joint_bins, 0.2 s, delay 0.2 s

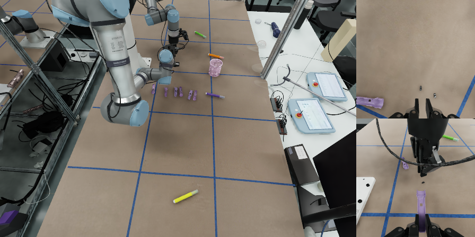R joints 19 -69 96 -32 108 -2, 297 -37 84, 2 65 -76, 100 -2 0, 16. L joints -20 -122 -106 -87 -103 -99, 306 109 68, 0 0 -100, 37 -93 0, 17. Camera 419 -1125 1005, -3 56 -83, 100 7 1

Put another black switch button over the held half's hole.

128 128 128 128 128 128 0 128 129 137 118 128 128 48
